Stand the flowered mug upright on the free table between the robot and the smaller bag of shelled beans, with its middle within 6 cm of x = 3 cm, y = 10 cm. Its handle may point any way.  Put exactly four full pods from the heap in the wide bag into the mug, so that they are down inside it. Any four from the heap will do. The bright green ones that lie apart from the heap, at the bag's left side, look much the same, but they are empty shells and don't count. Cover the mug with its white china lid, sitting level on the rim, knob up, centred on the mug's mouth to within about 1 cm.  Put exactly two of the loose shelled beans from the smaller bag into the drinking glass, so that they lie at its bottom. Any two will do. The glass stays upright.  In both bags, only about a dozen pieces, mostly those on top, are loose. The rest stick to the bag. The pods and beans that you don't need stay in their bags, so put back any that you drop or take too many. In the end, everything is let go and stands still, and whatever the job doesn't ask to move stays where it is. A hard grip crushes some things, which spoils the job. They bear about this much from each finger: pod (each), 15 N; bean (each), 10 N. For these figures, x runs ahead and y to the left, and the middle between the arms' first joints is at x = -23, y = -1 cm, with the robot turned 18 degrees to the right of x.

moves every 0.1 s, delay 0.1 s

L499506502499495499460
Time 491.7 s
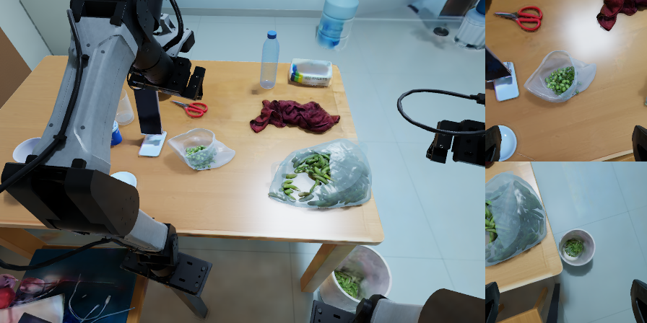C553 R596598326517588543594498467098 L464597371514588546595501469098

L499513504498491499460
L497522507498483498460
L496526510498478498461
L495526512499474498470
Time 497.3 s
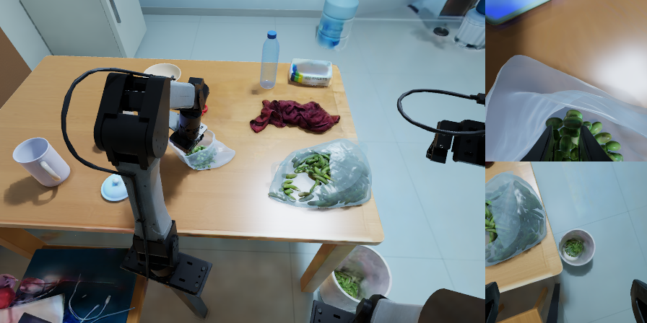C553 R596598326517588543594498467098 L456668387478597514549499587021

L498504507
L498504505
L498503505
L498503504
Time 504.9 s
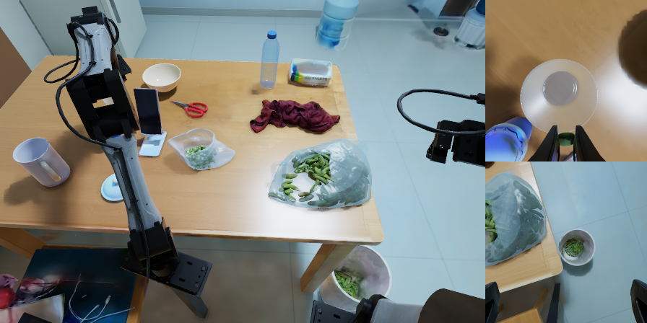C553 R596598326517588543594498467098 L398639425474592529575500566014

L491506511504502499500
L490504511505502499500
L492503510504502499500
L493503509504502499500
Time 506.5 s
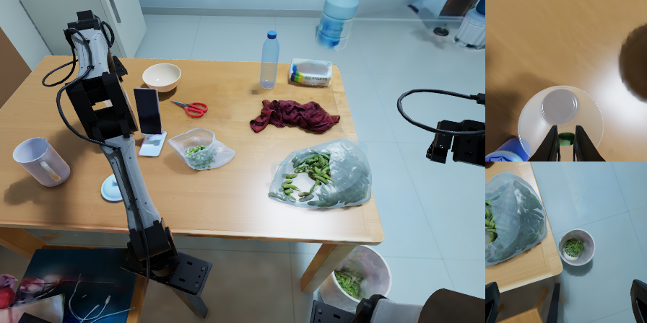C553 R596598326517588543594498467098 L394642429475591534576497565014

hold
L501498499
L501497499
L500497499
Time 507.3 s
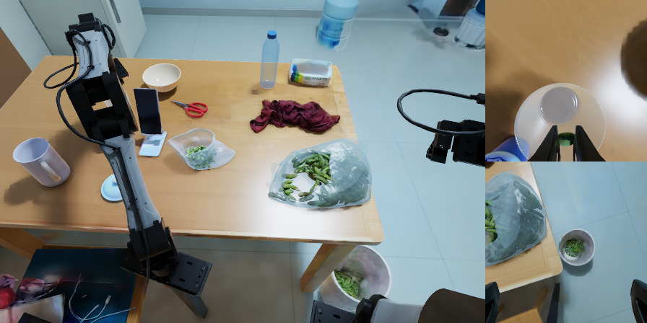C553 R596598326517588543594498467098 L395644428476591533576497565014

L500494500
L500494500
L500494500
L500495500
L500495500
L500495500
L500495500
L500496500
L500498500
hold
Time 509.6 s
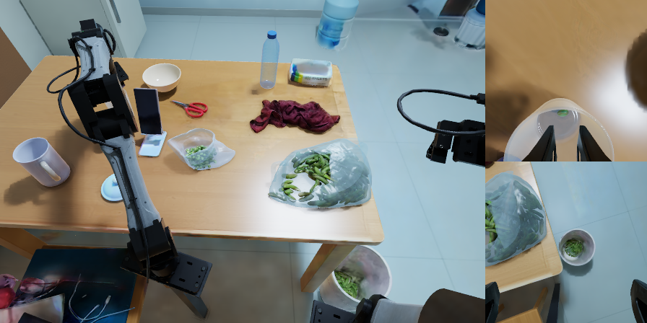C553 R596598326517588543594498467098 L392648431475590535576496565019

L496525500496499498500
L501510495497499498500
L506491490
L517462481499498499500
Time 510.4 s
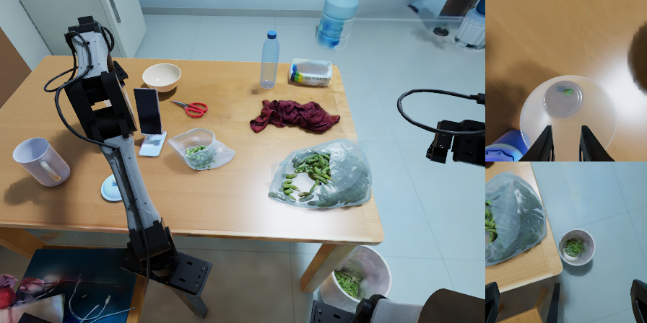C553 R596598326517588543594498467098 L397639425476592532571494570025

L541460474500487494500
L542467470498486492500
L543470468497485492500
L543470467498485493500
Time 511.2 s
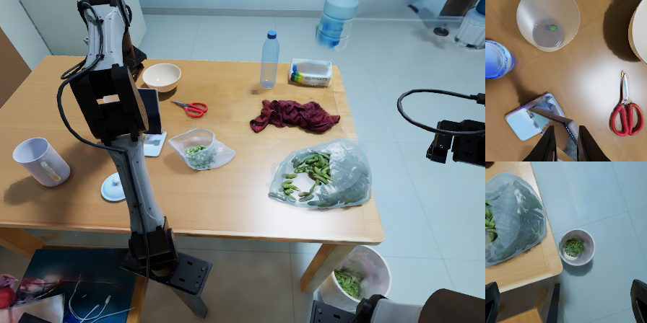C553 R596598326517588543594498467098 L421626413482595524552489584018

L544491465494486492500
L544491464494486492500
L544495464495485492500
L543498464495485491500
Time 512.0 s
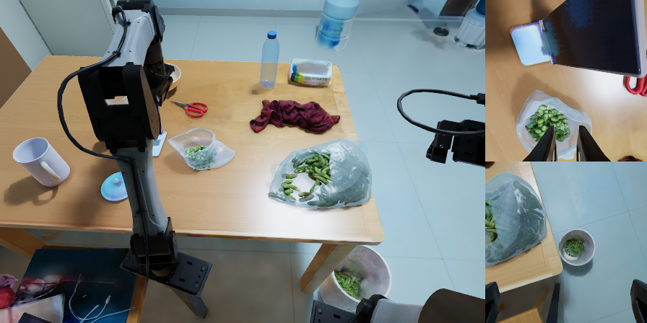C553 R596598326517588543594498467098 L444633398491599507528496596018

L531522481500485492500
L529522483500485492500
L529523483500486492500
L530523484501486492500
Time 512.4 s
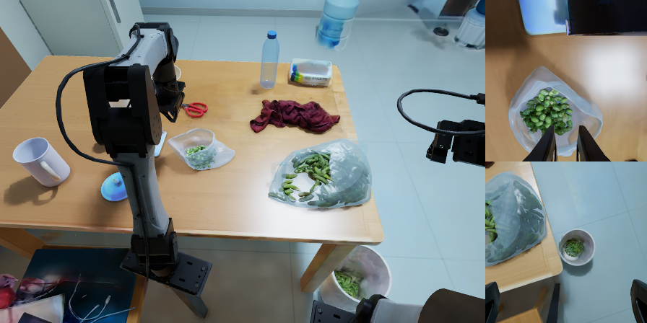C553 R596598326517588543594498467098 L451644393496600502515499599018

L528524486501488493500
L524523488501489494500
L518514492502492496500
L513512494502495497500
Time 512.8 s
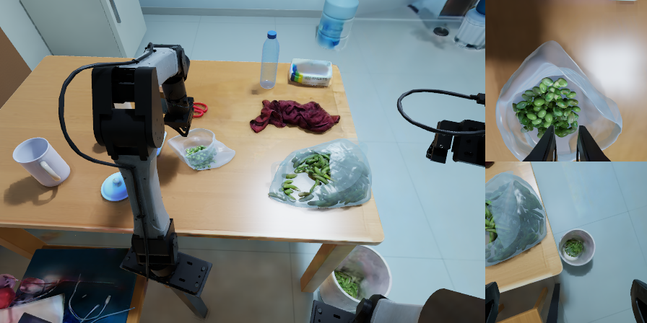C553 R596598326517588543594498467098 L458654390501600500505500600018

L511510495502497498500
L509511493501498498500
L509509492
L508507492
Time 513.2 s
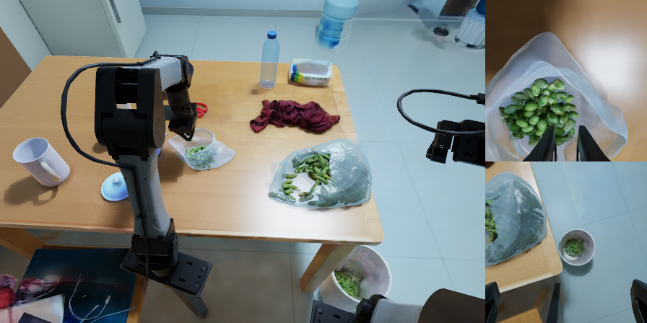C553 R596598326517588543594498467098 L459659391501600503503497600018

L508506491
L507506490
L507508489
L507508489497500499500
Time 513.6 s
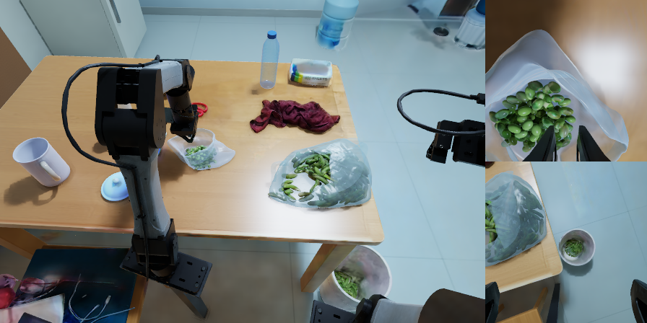C553 R596598326517588543594498467098 L459661391501600505503495600018

L507508488497500499500
L507507488496500499500
L507507487496500499500
L506505487496500499500
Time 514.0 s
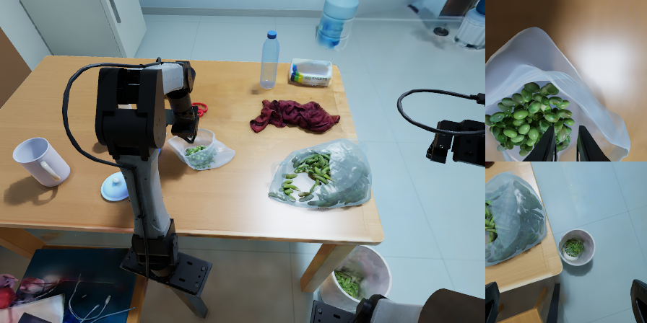C553 R596598326517588543594498467098 L460662392502600506503494600018

L506505486495500499500
L505504486495500499500
L505504486495500499500
L505503487495500499500
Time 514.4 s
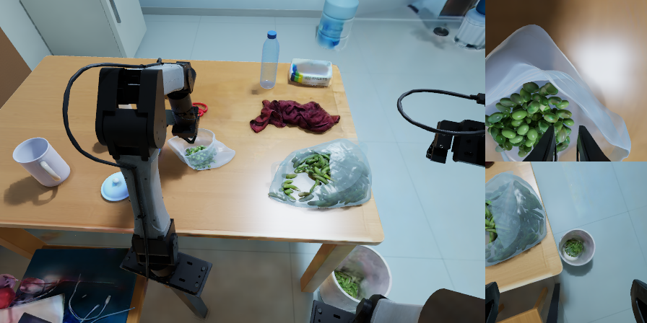C553 R596598326517588543594498467098 L460663391502600506503494600018

L503501490496500499500
L502499494
L500499496
L500499498
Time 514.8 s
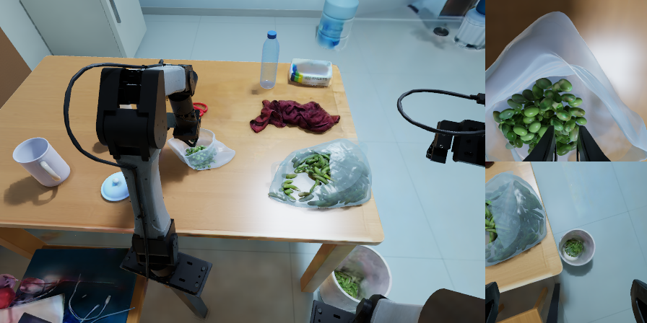C553 R596598326517588543594498467098 L461663389503600502503498600018

hold
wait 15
L501502501
L502505502
L504510502
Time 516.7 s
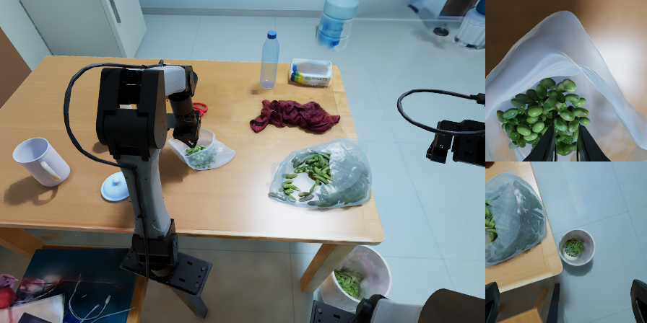C553 R596598326517588543594498467098 L461663388503600502503498600018

L504514502
L504516501
L503516502500501500500
L503516501
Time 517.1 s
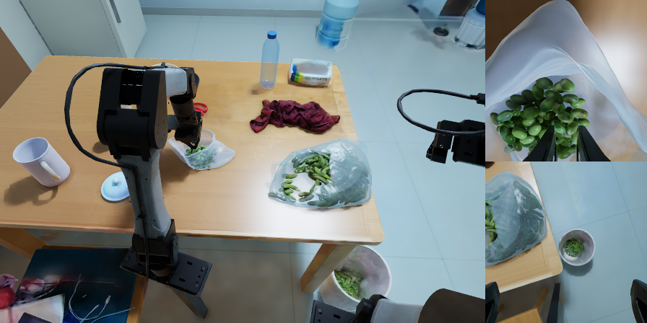C553 R596598326517588543594498467098 L462665389503600503503497600018

L502516501
L502515500
L501514500
L501514499
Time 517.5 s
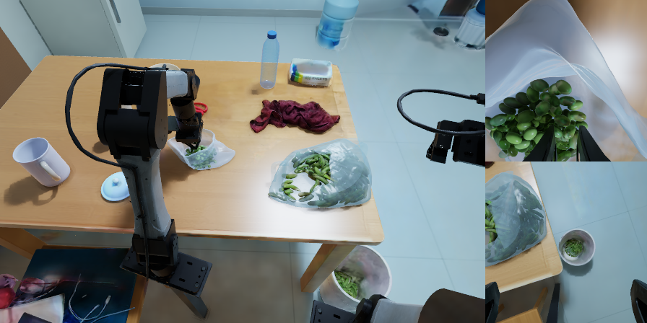C553 R596598326517588543594498467098 L462666389503600505503495600018

L501514498497500500500
L501514497497500500500
L501514497496500500500
L501514497496500500500
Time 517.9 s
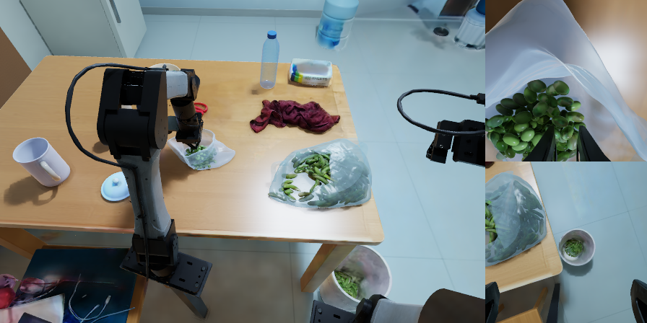C553 R596598326517588543594498467098 L462667389503600505503495600018

L501512498497500500500
L501507499
L501502500
L501501500500500500492
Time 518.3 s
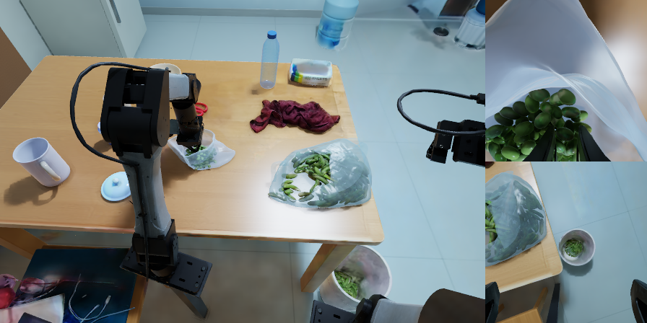C553 R596598326517588543594498467098 L462670389503600502503498600018

L501501500500500500492
hold
hold
hold
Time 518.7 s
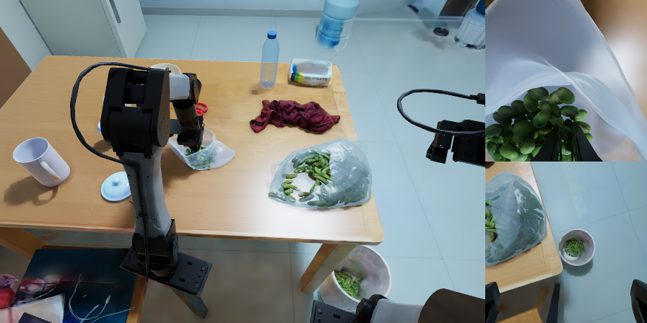C553 R596598326517588543594498467098 L463670389503600502503497600011

hold
L499495499
L499489498
L499481498
L499473498
L499473499
L499476502
L499479503503500500500
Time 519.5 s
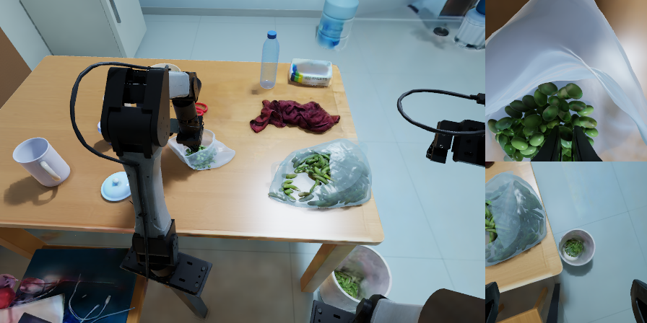C553 R596598326517588543594498467098 L463668387503600499503501600011

L499480504504500500500
L499480506505500500500
L499480506505500500500
L499482506504500500500
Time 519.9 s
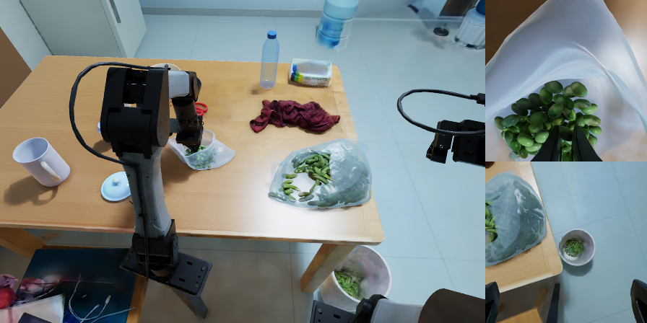C553 R596598326517588543594498467098 L463666387503600500503500600011

L499489504
L499497501
L500502498
L500502499
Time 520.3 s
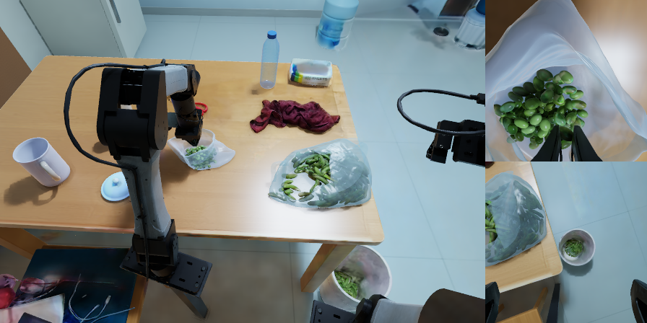C553 R596598326517588543594498467098 L463662388503600502503498600011

L500502499
L499502500
L499502500
L500502500
hold
hold
L499502500
L499502500
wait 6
L500488499
L499474499
L491454503501503502500
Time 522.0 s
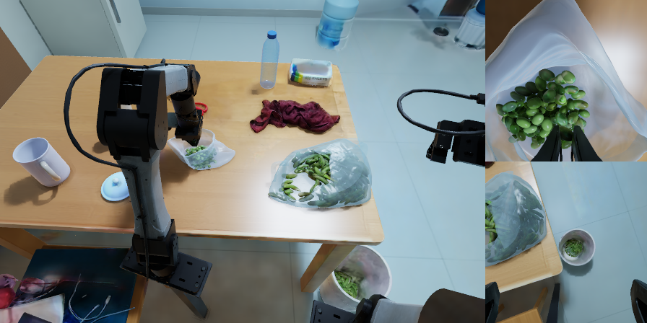C553 R596598326517588543594498467098 L463661388503600501503498600011

L483439506502507504500
L472433509503512506500
L461434509503516509500
L456440507502518510500
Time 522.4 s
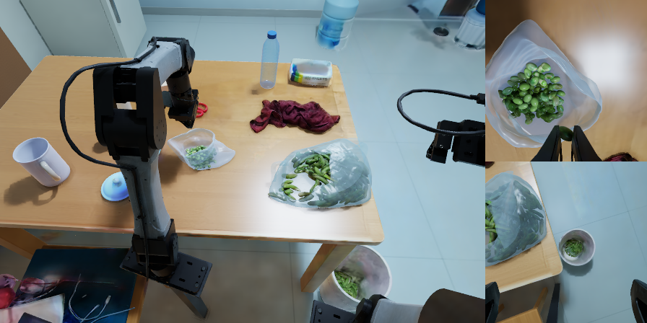C553 R596598326517588543594498467098 L457642396499600509511491599011

L456448506500520511500
L460463505497519511500
L463476506496518510500
L463487507496516509500
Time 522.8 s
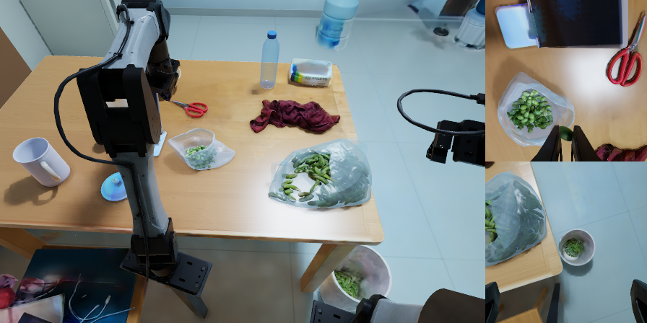C553 R596598326517588543594498467098 L445626401491598516528487595011

L462490509498516509500
L460493513500515509500
L459495516502515509500
L459498519503514509500
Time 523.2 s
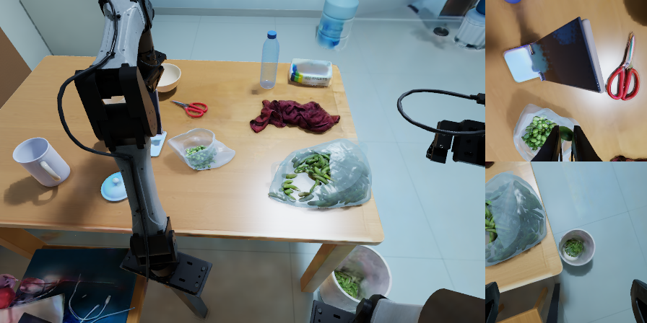C553 R596598326517588543594498467098 L433623405486598517540490591011

L459500522504514509500
L458500525505514510500
L458500527506514510500
L458503527506515510500
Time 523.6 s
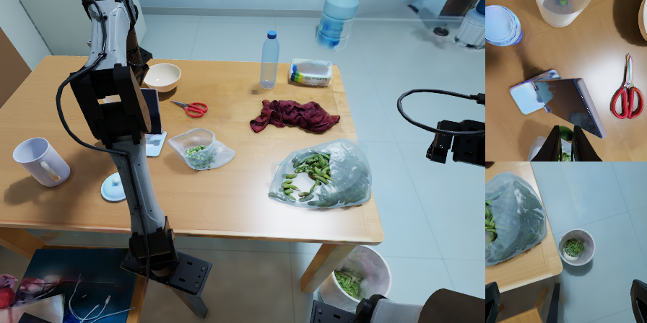C553 R596598326517588543594498467098 L422624410482596521551491585011

L458506528506515509500
L460513527504515509500
L462517528503515508500
L465521527503514507500
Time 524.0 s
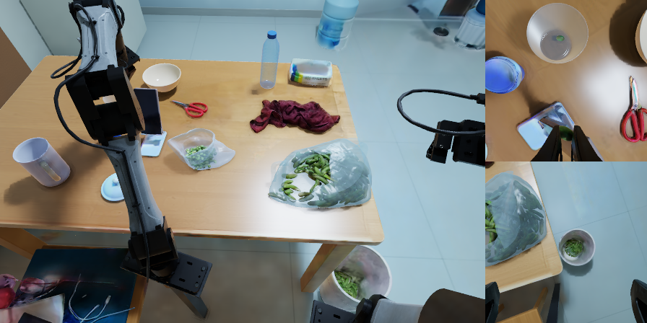C553 R596598326517588543594498467098 L410629416479594525562493578011

L468520525503513507500
L476513521504511505500
L480510519504510505500
L482508519504509504500
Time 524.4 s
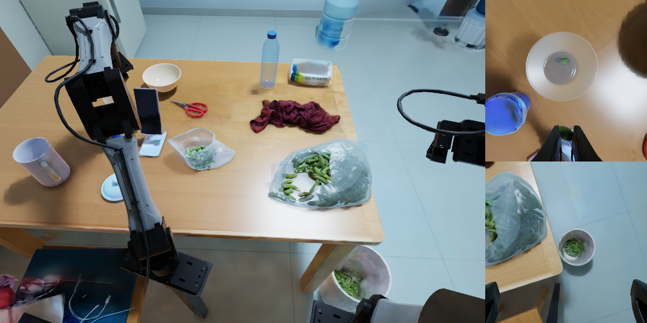C553 R596598326517588543594498467098 L403636420477594526570497572011

L483508518504508504500
L484507516504506503500
L487505513504505502500
L488503513505504502500
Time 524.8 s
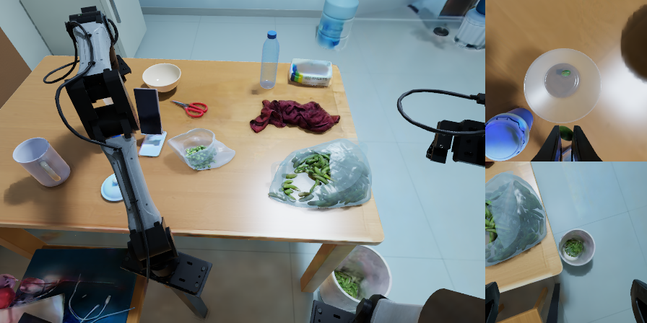C553 R596598326517588543594498467098 L399639423476593527574499568011

L488502513506503501500
L488503513506502501500
L490504511505501501500
L491506510504501500500
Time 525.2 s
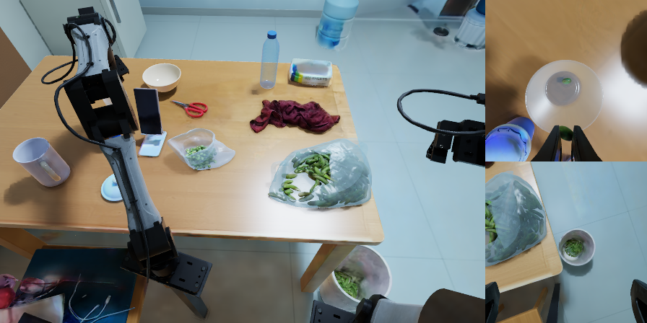C553 R596598326517588543594498467098 L397639424475592530574498567011

L492508509
L493509508
L493507508
L494504508
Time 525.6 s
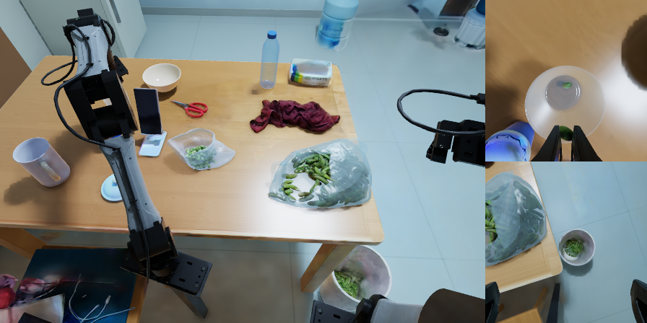C553 R596598326517588543594498467098 L397640425476592530575498567011

L494502508503501500500
L494500508503501500500
L494499508503501500500
L496499506
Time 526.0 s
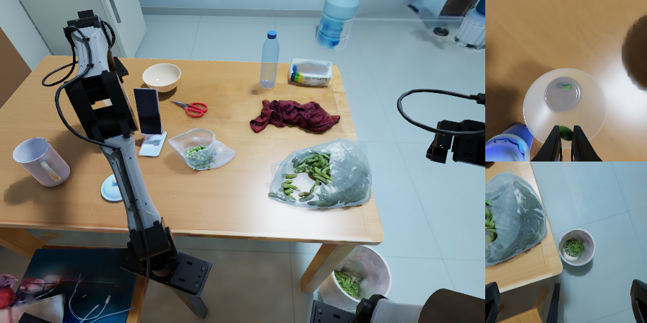C553 R596598326517588543594498467098 L396641426476592531575498566011

L498500503
L499499502
hold
hold
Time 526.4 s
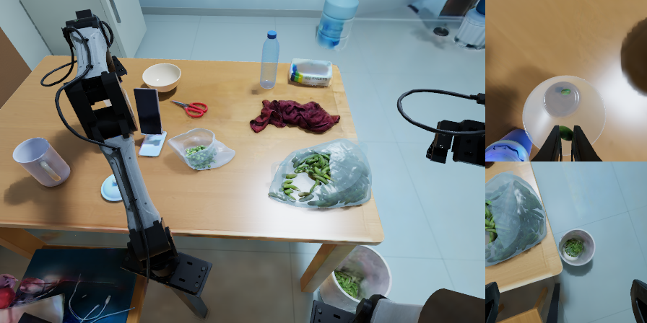C553 R596598326517588543594498467098 L395641427476592532575497566011

hold
L497510504
L494519507501498500500
L492528510
L491535509
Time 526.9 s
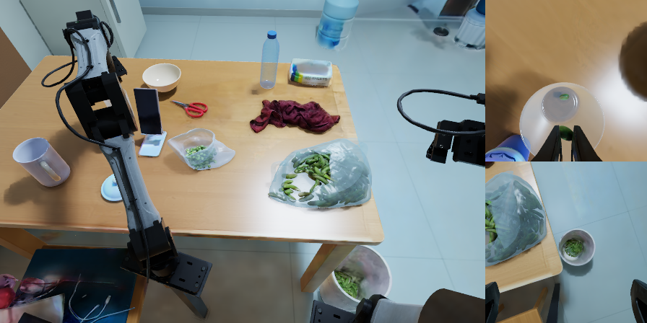C553 R596598326517588543594498467098 L394643429475591534575496566011

L492537509
L493535508
L496523505499499499506
L498513502499499499506
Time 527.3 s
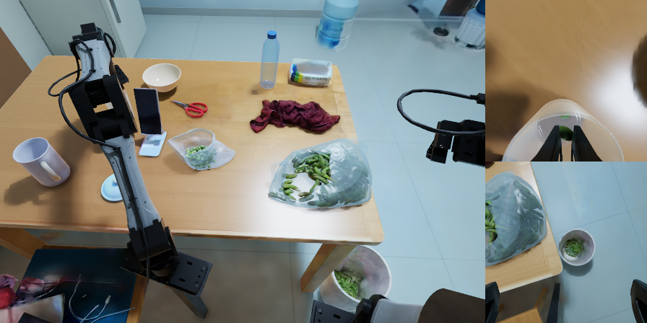C553 R596598326517588543594498467098 L391654432476591533575496567013

L500505500
hold
hold
hold
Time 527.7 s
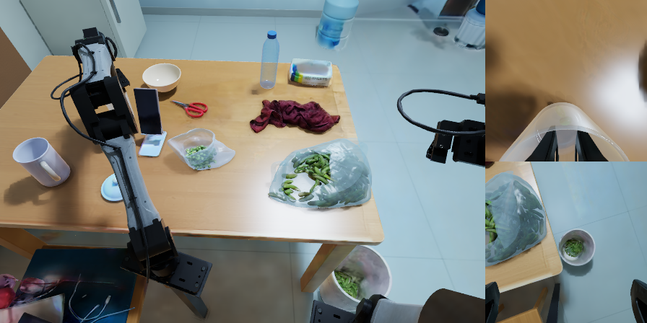C553 R596598326517588543594498467098 L391655432476592532575496567016

L504486495
L507474490
L508457480
L509439471
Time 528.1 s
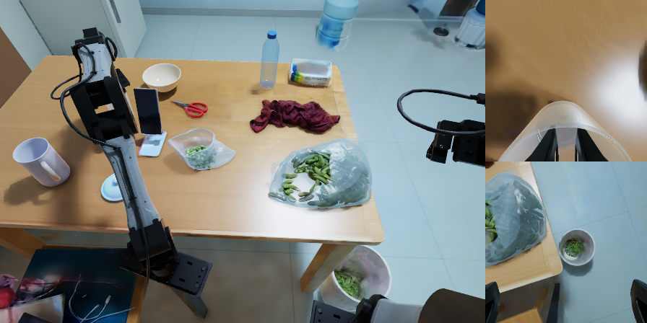C553 R596598326517588543594498467098 L392655430477593530575497567016

L501433465501498500500
L494439460501497499500
L487458456498497498500
L485473455496498497500
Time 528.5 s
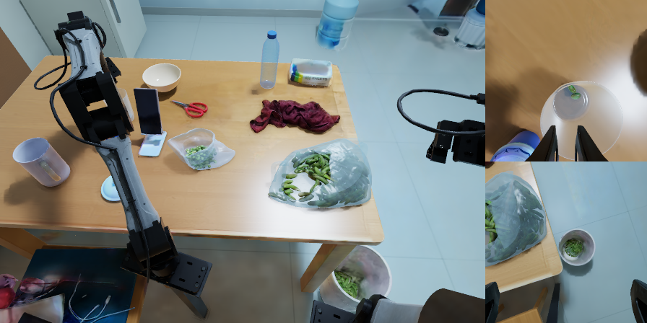C553 R596598326517588543594498467098 L389638422476592532572495569016

L487483454494499496517
L489485453493500495517
L490486454494500495509
L490485454494500496500
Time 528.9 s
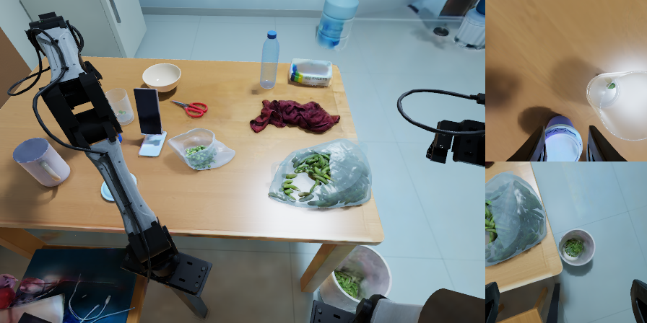C553 R596598326517588543594498467098 L381638410478595524569497573033

L491485454494500496500
L491485455495500496500
L491486455495501496500
L491488454494501496500
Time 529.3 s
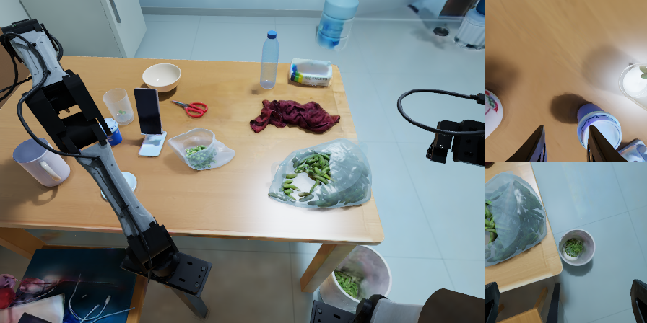C553 R596598326517588543594498467098 L374637397482597519566498575033

L491487455494501496500
L494487458495501496500
L499486468496501496500
L501485474497502497500
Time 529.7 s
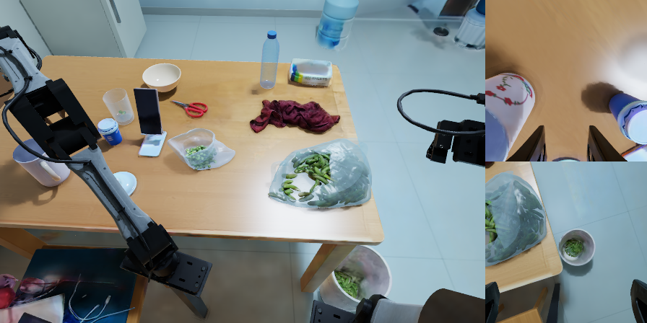C553 R596598326517588543594498467098 L367638385485598512564500577033

L503484478498502498500
L502488480498502498500
L502489480498501498500
L503489484
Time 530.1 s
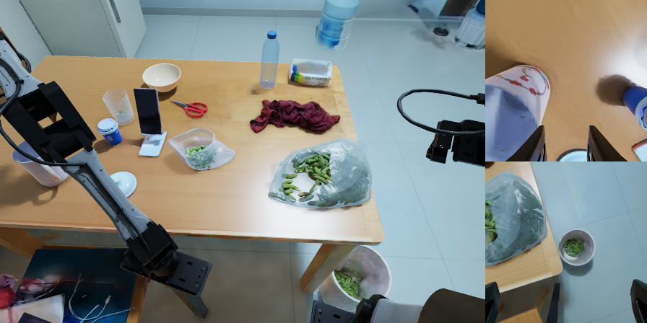C553 R596598326517588543594498467098 L365637380487599510564501577033

L504489487
L504488489
L504489488
L505488489
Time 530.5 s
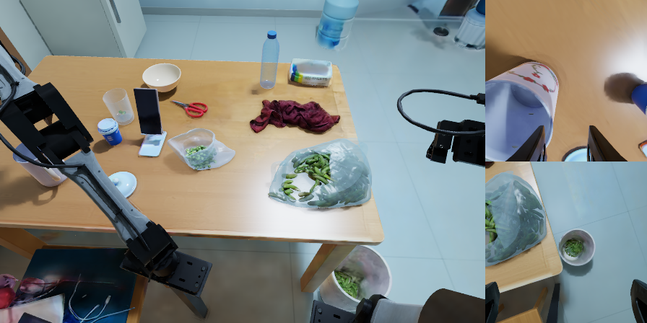C553 R596598326517588543594498467098 L363637378487599510564501577033

L506489489
L507488490
L507488491
L506486492
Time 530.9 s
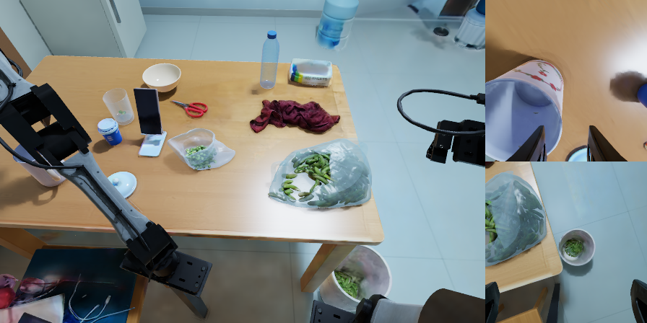C553 R596598326517588543594498467098 L363638376488599509564501577033

L507485494
L507485495
L508485495
L508484495
